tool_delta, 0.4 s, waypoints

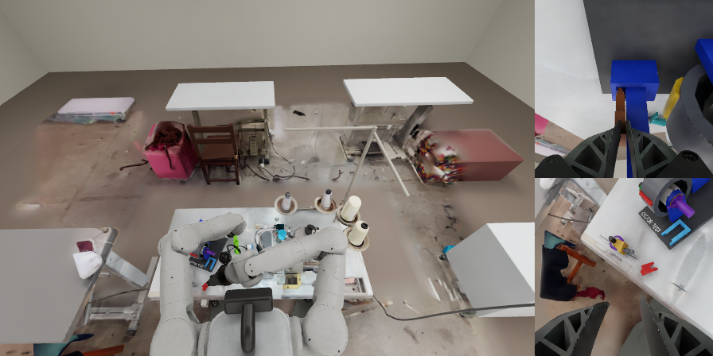R -230 940 289, -59 80 12, 71 45 54, 32. L -335 1117 586, -63 75 23, -31 3 -95, 9. Camera 1216, -2 75 66, 100 2 0

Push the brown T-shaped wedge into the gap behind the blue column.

R500500500500500500501 L503501503500501500491
